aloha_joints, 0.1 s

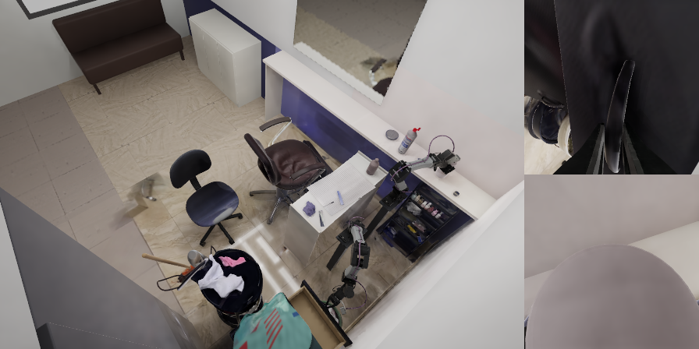R joints -110 57 57 -35 1 1, -111 -531 553, -29 -76 -58, -93 36 0, 74. L joints 128 145 61 53 34 -72, -240 685 218, 0 91 -42, -1 42 91, 14. Camera -263 1209 2139, 45 -35 -82, -61 -79 0
[2.238, 2.535, 1.073, 0.933, 0.595, -1.265, 0.16, -1.912, 1.002, 0.991, -0.608, 0.019, 0.015, 0.82]

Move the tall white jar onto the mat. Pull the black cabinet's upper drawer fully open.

[2.366, 2.493, 0.884, 1.036, 0.733, -1.153, 0.00, -1.691, 0.865, 1.047, -0.792, -0.017, 0.013, 0.36]
